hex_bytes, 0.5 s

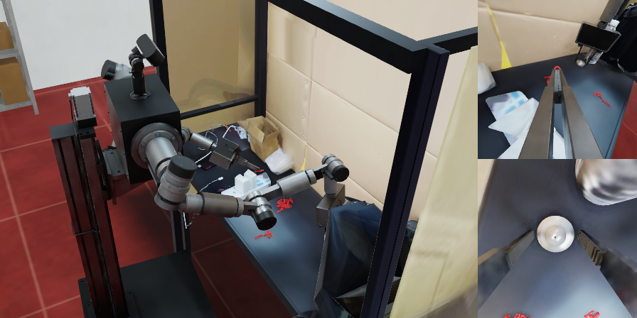R 333 1248 1344, 12 99 -7, -50 0 -87, 64. L 67 1127 1584, 90 36 -25, -18 -20 -96, 0. Camera 1272, 0 56 83, 100 0 0

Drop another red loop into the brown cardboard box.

8008008008008008005078A966578F90080C7CDFFF
